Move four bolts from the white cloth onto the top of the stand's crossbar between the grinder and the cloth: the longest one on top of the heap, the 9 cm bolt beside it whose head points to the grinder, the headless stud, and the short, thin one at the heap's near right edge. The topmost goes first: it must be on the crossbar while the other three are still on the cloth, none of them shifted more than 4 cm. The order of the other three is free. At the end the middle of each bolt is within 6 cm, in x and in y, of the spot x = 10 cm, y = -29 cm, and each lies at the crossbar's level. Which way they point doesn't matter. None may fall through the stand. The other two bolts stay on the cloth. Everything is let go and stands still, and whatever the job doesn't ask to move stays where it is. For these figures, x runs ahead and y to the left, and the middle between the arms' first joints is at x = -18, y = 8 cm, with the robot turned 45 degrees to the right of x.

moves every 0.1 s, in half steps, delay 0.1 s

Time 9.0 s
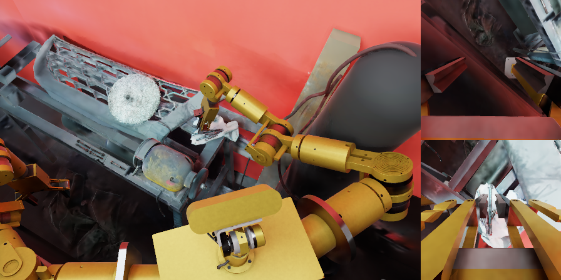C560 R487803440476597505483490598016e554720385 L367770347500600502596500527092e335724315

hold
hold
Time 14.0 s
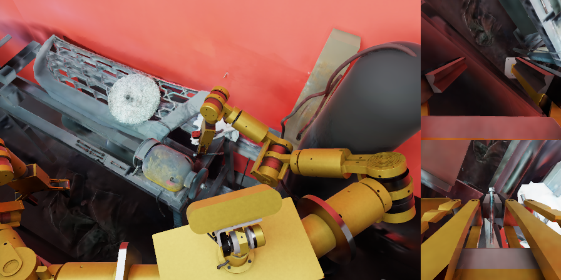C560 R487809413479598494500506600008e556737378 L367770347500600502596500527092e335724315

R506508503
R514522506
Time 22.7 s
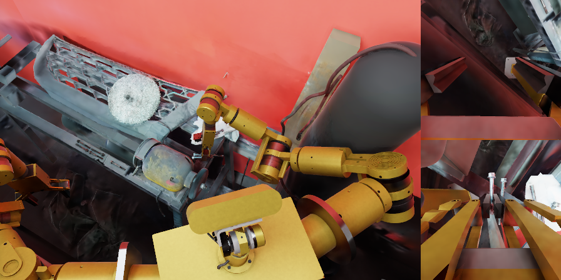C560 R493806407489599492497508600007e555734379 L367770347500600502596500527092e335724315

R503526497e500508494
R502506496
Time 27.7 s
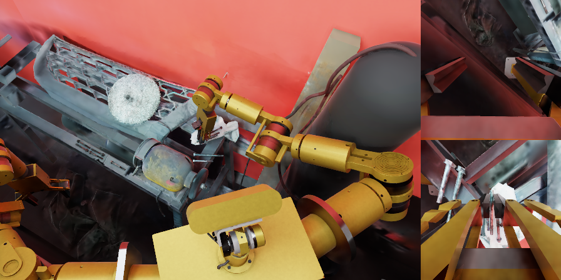C560 R489811431486599500458494591007e553717386 L367770347500600502596500527092e335724315

R500502497500500500493
hold
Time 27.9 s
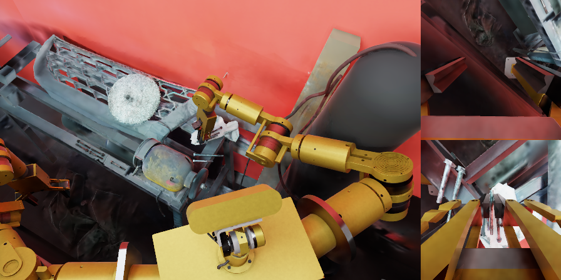C560 R489811431486599500458494590007e553718386 L367770347500600502596500527092e335724315

R500480500
R500456500
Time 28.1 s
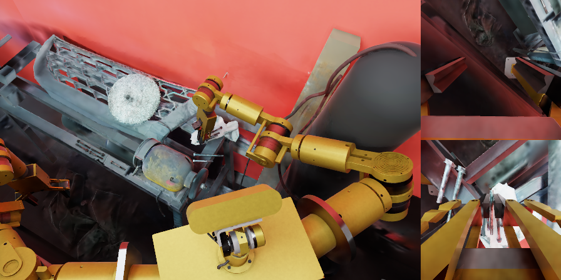C560 R490810430487599500458495591007e553718386 L367770347500600502596500527092e335724315

R507446493e515514513
R513442485e524532513
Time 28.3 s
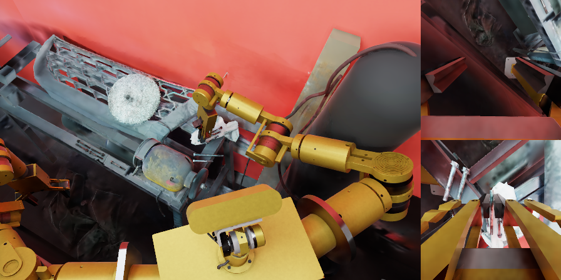C560 R489803429486599500459494591007e554719387 L367770347500600502596500527092e335724315

R510470496
R503496500
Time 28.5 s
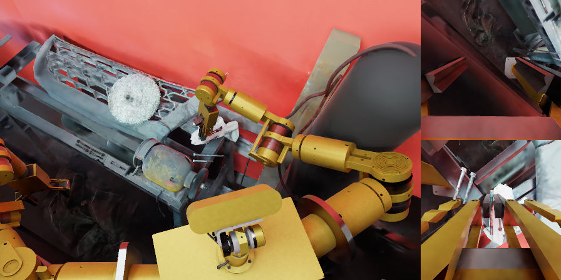C560 R491799429486599500458494591007e555720387 L367770347500600502596500527092e335724315

hold
hold
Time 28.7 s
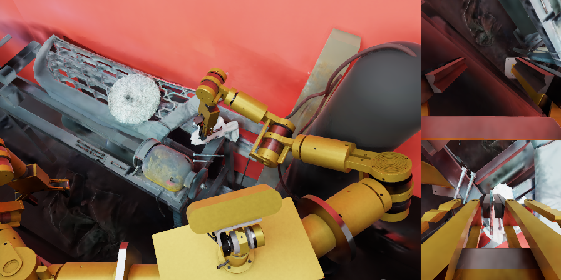C560 R491800428486599500458494591007e556721387 L367770347500600502596500527092e335724315

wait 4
R499502496499506501493e500504497
R499508484497520500493e499516490
R501514472496536498493e496528482
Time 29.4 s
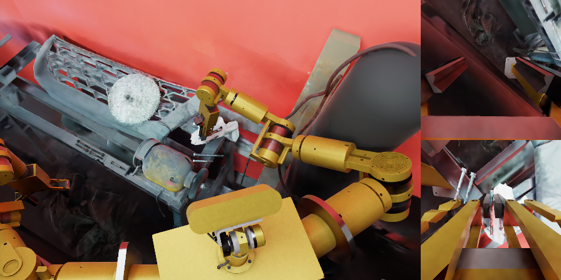C560 R492801427486599501470495595007e556724386 L367770347500600502596500527092e335724315

R501520463493544498493e496536476
R498520460492544500493e495534474
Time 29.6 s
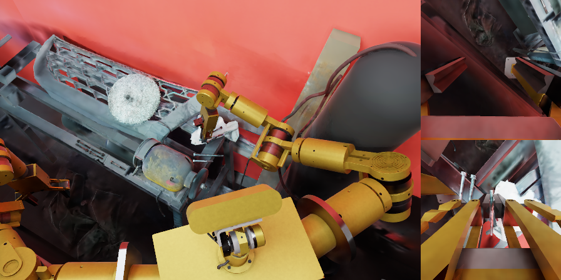C560 R492802425487599501483497598007e555726385 L367770347500600502596500527092e335724315

R499516467494540500493e496532476
R499510476497526500493e498522483
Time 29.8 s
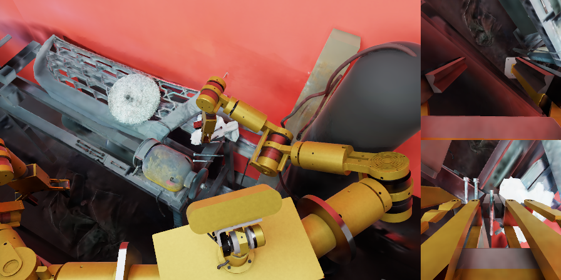C560 R492803421487599501499499600007e555729382 L367770347500600502596500527092e335724315

R499506487497508500493e499510493
R500502497
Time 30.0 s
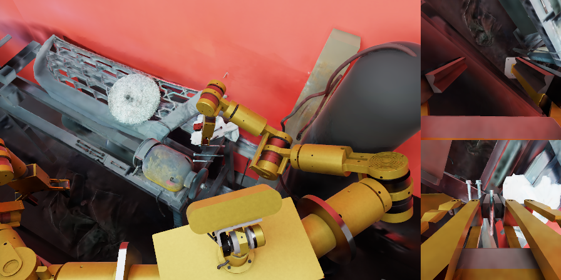C560 R492804420487599500503500600007e555731381 L367770347500600502596500527092e335724315

hold
hold
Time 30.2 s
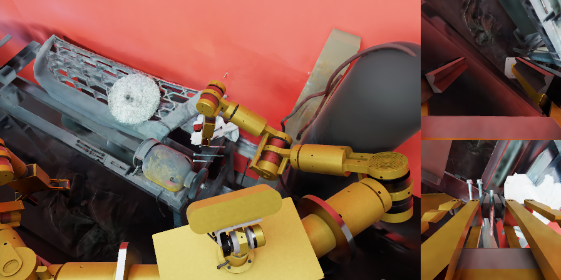C560 R492805419488599500503501600007e555731381 L367770347500600502596500527092e335724315

hold
R500514500e502508496
R500538500e504520490
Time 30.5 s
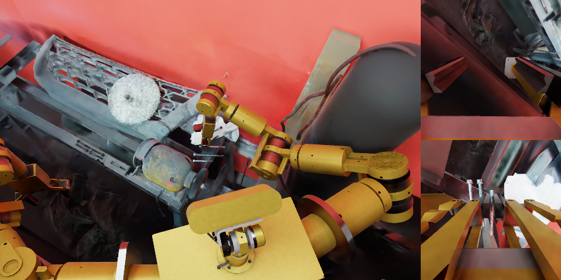C560 R492805420487599501503500600007e555732381 L367770347500600502596500527092e335724315

R503544497e504522490
R504526496e504514493
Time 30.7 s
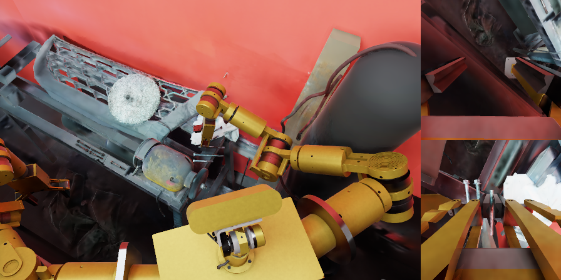C560 R492810420487599500503500600007e555733380 L367770347500600502596500527092e335724315

R501506499
hold
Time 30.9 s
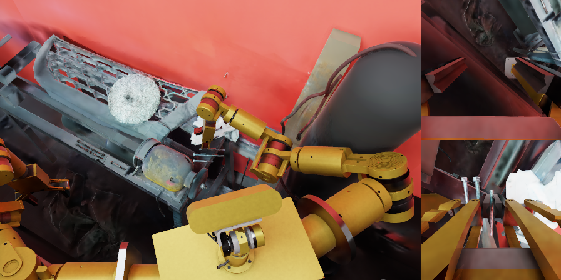C560 R492811420487599500503500600007e556734380 L367770347500600502596500527092e335724315

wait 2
R500500500500500500514
R500500500500500500508
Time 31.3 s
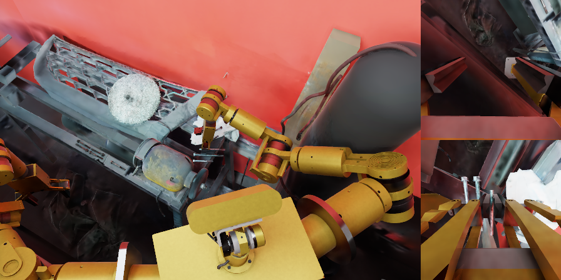C560 R492811420488599500503500600008e555734380 L367770347500600502596500527092e335724315

R499500499500500500506
hold
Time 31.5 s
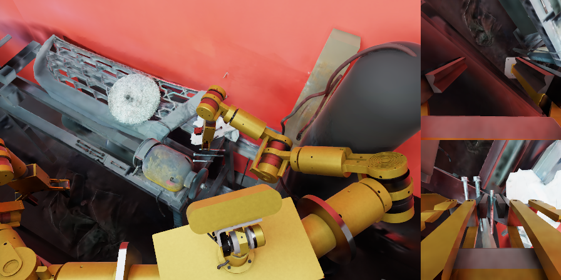C560 R492811420487599500503500600015e555734380 L367770347500600502596500527092e335724315

hold
hold
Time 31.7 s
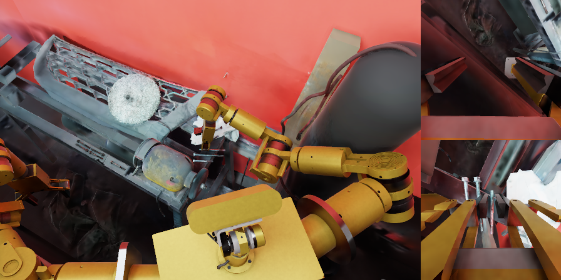C560 R492811419487599500503500600015e555733380 L367770347500600502596500527092e335724315

R500480500
R500462500
R504446513
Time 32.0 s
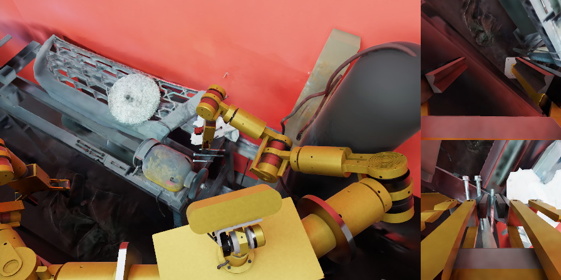C560 R493808419488599500502500600015e555732380 L367770347500600502596500527092e335724315

R511438523
R507462519
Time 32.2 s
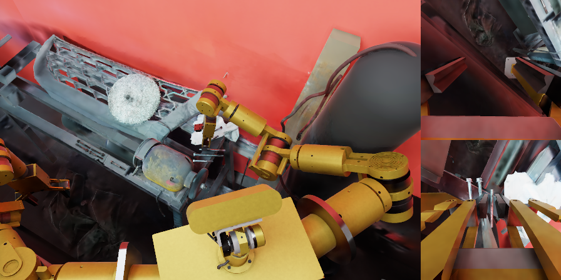C560 R493801420488599499502501600015e554729381 L367770347500600502596500527092e335724315

R500488508
hold
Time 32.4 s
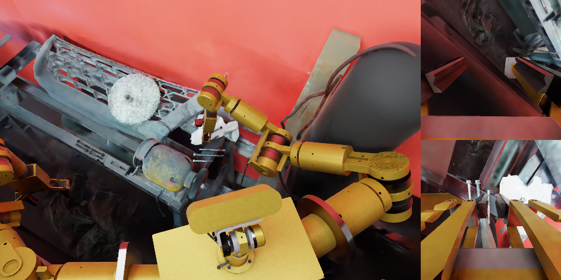C560 R493799422487599500502500600015e554728382 L367770347500600502596500527092e335724315

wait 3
R501500504500496500500e500500500
R507502516501490499500e498492504
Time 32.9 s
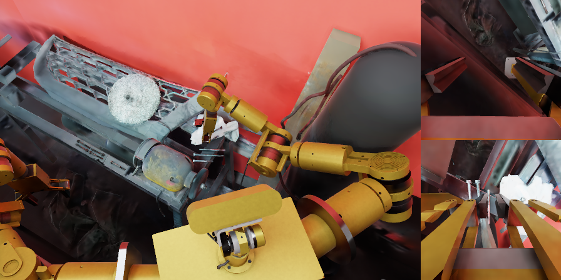C560 R493800422487599499501501600015e554728382 L367770347500600502596500527092e335724315

R512504527503482497500e498482507
R516508534503472497500e496474510
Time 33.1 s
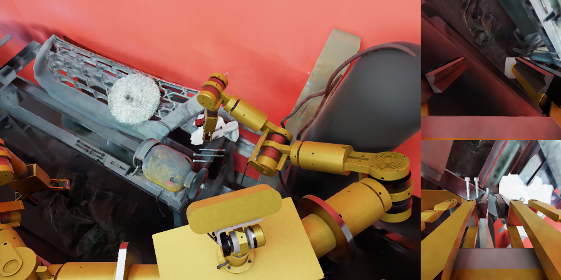C560 R495800424488599500493500600015e554726383 L367770347500600502596500527092e335724315

R519508534502466496500e496468510
R519508532502464496500e494462511
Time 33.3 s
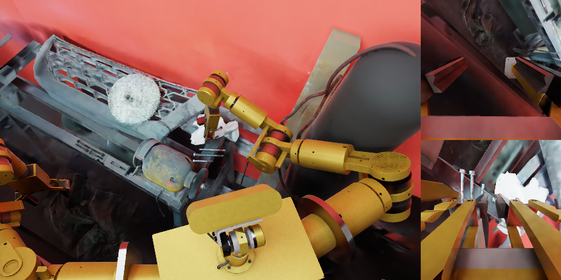C560 R497802428490599499480499598015e554723384 L367770347500600502596500527092e335724315

R519506526502464496500e496464510
R515508516500468497500e497468508
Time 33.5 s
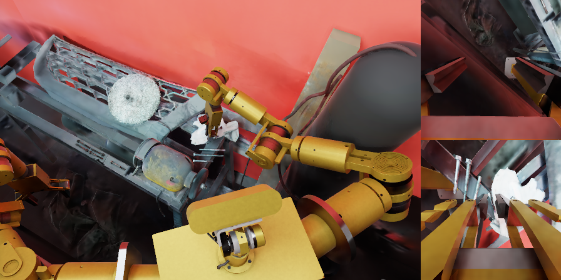C560 R499803431492600498466499594015e553719385 L367770347500600502596500527092e335724315

R511506512499474499500e497474506
R507502504500484500500e498484504
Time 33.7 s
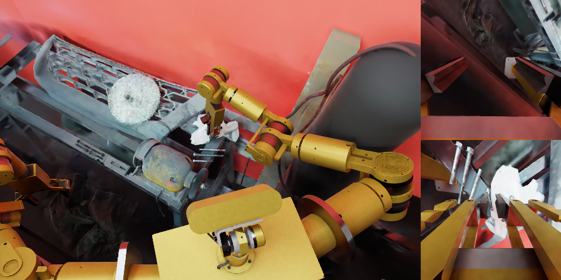C560 R500804432493600497456499590015e553717386 L367770347500600502596500527092e335724315

R503498503e499498499
hold
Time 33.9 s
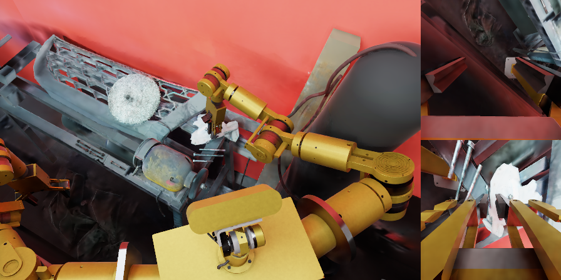C560 R501803434492600498454498589015e553716386 L367770347500600502596500527092e335724315

hold
hold
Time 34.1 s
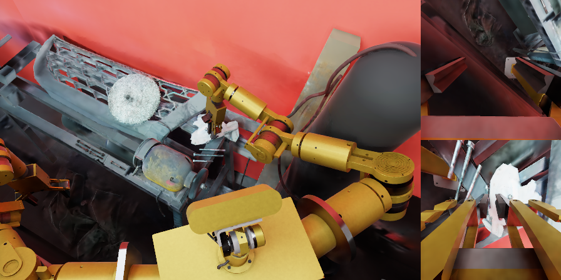C560 R501803434492600498454498589015e553716386 L367770347500600502596500527092e335724315

hold
R499516496499494499500e500496503
R500546486499482499500e501502501
R505552485499480496500e501512499
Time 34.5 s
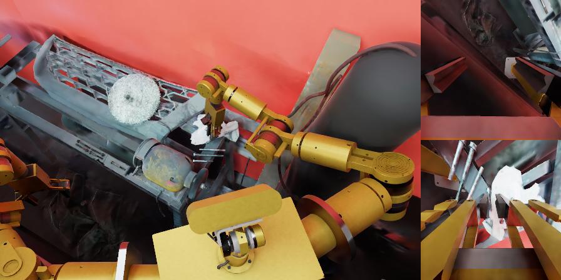C560 R501807432493600497448499585015e553716386 L367770347500600502596500527092e335724315

R500532486499492499500e501504501
R511506506e500504497
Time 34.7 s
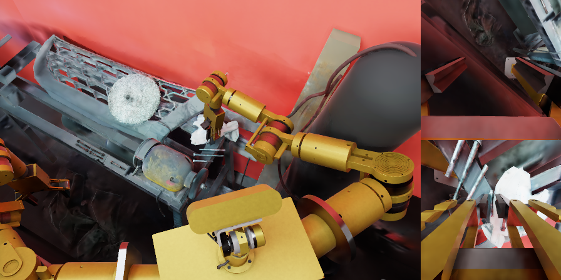C560 R500811431494600497444499583015e553717386 L367770347500600502596500527092e335724315

R497502494
Re503492506
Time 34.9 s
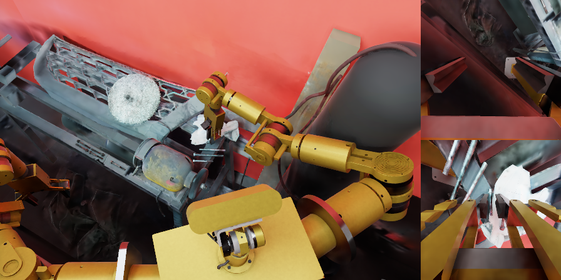C560 R500811431493600497445499584015e553718385 L367770347500600502596500527092e335724315

Re501492507
Re501492507
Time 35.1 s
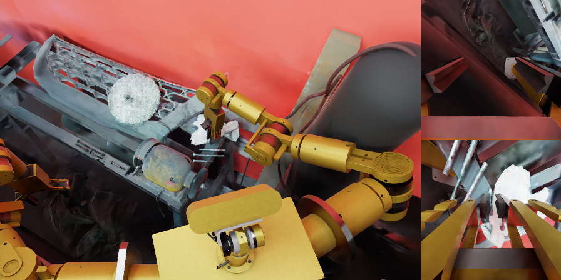C560 R500811431493600497445499584015e553718385 L367770347500600502596500527092e335724315

R500500500499500499485e498488504
R500500500499500499485e498488504
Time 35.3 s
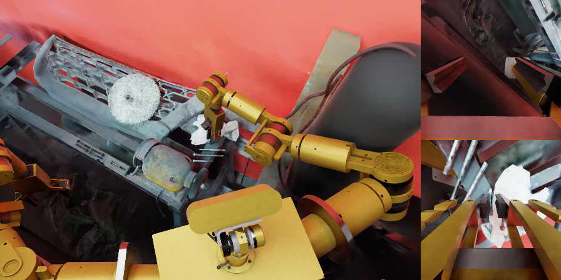C560 R500811431493600497445499583007e553717385 L367770347500600502596500527092e335724315

R504498502500500500493
R500500500500500500495
